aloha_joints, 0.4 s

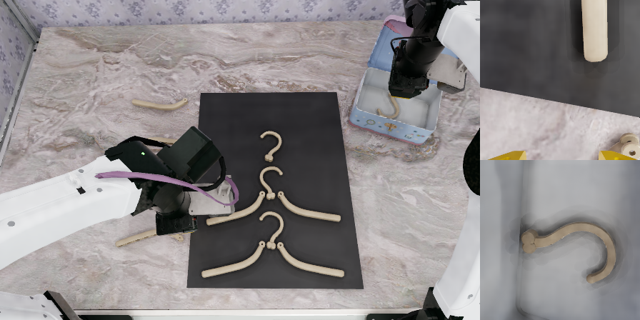R joints 1 123 108 -62 8 105, 468 -322 104, 21 -15 -97, -94 24 -24, 20. L joints -43 89 54 -47 -3 39, 211 120 56, 12 -4 -99, -98 -14 -11, 31. Camera 1 -1 704, 44 2 -90, 0 -100 -2
[-0.749, 1.554, 0.936, -0.822, -0.057, 0.680, 0.33, 0.015, 2.149, 1.880, -1.085, 0.146, 1.829, 0.22]

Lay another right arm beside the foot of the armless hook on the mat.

[-0.731, 1.563, 0.857, -0.894, -0.154, 0.811, 0.34, 0.017, 2.185, 1.881, -1.094, 0.143, 1.849, 0.22]
